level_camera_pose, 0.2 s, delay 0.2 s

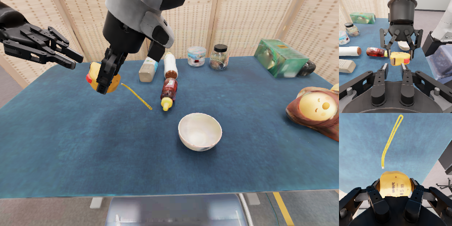R -165 183 299, -58 82 -1, 1 -1 -100, 64. L -245 135 323, 81 59 -4, -2 -5 -100, 30. Camera 357, -2 72 70, 100 3 0
R459546325442582499501499400064 L439534331581559496498495400030

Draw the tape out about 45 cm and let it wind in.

R459545324443582500501500400024 L439534332582557498499498400030
